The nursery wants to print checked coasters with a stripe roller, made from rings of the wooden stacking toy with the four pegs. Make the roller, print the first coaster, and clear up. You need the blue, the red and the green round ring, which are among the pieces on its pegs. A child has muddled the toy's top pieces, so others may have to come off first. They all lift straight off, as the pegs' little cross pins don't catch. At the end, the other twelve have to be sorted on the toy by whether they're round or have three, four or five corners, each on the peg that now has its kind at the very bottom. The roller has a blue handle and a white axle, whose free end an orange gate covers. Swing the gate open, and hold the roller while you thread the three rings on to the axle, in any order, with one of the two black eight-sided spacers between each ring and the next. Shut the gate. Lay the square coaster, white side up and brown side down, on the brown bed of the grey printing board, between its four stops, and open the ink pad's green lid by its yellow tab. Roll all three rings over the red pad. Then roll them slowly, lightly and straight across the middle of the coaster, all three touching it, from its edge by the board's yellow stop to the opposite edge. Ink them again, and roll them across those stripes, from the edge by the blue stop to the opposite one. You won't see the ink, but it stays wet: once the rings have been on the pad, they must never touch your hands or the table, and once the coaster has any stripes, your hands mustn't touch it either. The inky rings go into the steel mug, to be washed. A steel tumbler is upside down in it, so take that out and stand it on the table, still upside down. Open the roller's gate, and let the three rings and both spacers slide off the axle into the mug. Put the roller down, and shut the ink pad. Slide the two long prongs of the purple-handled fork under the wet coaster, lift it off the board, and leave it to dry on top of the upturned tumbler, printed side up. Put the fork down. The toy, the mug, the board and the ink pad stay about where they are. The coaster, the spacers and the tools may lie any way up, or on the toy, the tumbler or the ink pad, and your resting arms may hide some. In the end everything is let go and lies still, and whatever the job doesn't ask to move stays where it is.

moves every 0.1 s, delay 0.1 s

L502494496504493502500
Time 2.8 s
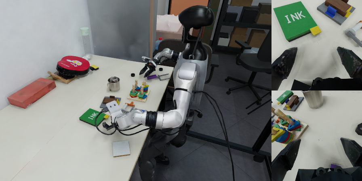C535 R510648500431557456468530590083e584619505 L469654401460563567584497554083e536620367

L505489492508486503500
L508483487510481505500
L508480484510480506500
L511481479508479505500
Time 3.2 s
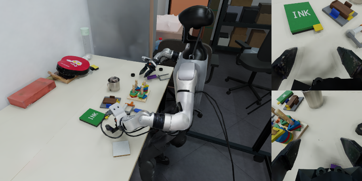C535 R510648500431557456468530590083e584619505 L472652396445556562572494569083e545622366

L514483475507478504500
L517485471506478503500
L519487469504478503500
L520490468502478502500
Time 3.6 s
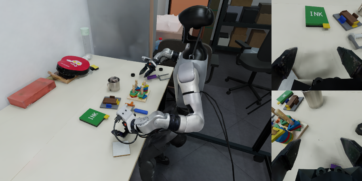C535 R510648500431557456468530590083e584619505 L479648385428550548550489586083e558624367

L521492469501478501500
L520494469499478500500
L520496471498479499500
L514497481498486499500
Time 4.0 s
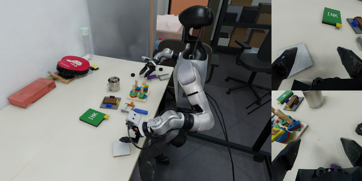C535 R510648500431557456468530590083e584619505 L486647374417550527525490596083e568625371

L513499484498486498500
L513501484497485497500
L513503486497487497500
L512503488496487496500
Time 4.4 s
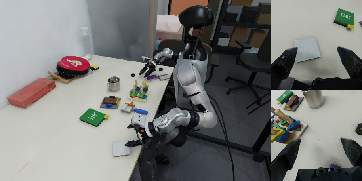C535 R510648500431557456468530590083e584619505 L489646369415551512510492599083e572626374

L511503488496487496500
L511503490496487496500
L507502495497492497500
L504505498498495497500
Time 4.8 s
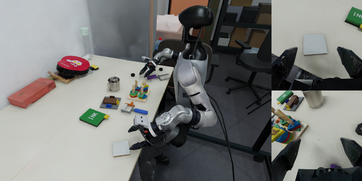C535 R510648500431557456468530590083e584619505 L492647364416554495492497600083e573628377

L502507498498495498500
L501510498498495497500
L502511499497494497500
L502510499497496497500
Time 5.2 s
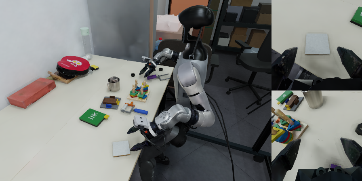C535 R510648500431557456468530590083e584619505 L491648364417555489486499599083e572629379

L503507500498498497500e502498499
L502504501
L502503502
L503504503
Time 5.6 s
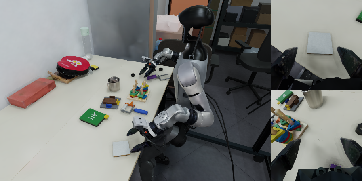C535 R510648500431557456468530590083e584619505 L491649363418556485483502599083e572629379

L503503502
L503503502
L502502502
L501501501
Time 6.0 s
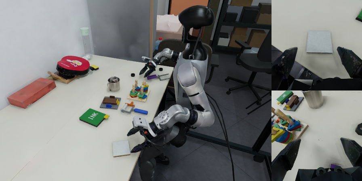C535 R510648500431557456468530590083e584619505 L492650363419557486484501599083e572629379

hold
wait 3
L498507501
L495514501
L494520499
